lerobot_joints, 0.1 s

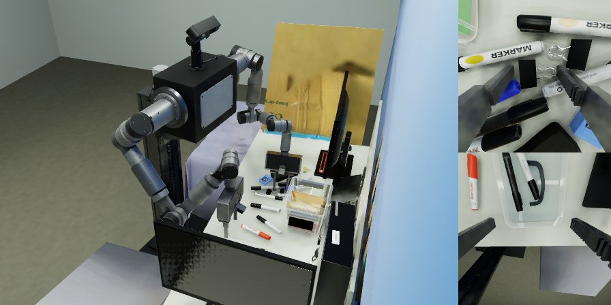R joints 133 -86 -108 -104 25 142 18, 381 -237 179, 1 0 -100, 21 -98 0, 91. L joints -80 -81 129 -122 -9 95 30, 362 230 19, 8 -26 -96, -95 -30 0, 52. Torso joints 666. Base. Camera 982 -1208 1285, -44 70 -56, 85 53 0
{"right_j1.pos": 133.2, "right_j2.pos": -85.8, "right_j3.pos": -107.8, "right_j4.pos": -103.6, "right_j5.pos": 24.6, "right_j6.pos": 141.7, "right_j7.pos": 18.2, "right_grip.pos": 99, "left_j1.pos": -79.8, "left_j2.pos": -81.3, "left_j3.pos": 129.3, "left_j4.pos": -122.0, "left_j5.pos": -8.5, "left_j6.pos": 94.9, "left_j7.pos": 30.4, "left_grip.pos": 57, "t1.pos": 665.8, "forward.pos": 0.0, "left.pos": 0.0, "turn_left.pos": 0.0}

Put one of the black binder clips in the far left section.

{"right_j1.pos": 133.2, "right_j2.pos": -85.8, "right_j3.pos": -107.8, "right_j4.pos": -103.6, "right_j5.pos": 24.6, "right_j6.pos": 141.7, "right_j7.pos": 18.2, "right_grip.pos": 100, "left_j1.pos": -79.7, "left_j2.pos": -81.3, "left_j3.pos": 129.3, "left_j4.pos": -121.4, "left_j5.pos": -8.4, "left_j6.pos": 94.3, "left_j7.pos": 30.6, "left_grip.pos": 56, "t1.pos": 665.8, "forward.pos": 0.0, "left.pos": 0.0, "turn_left.pos": 0.0}
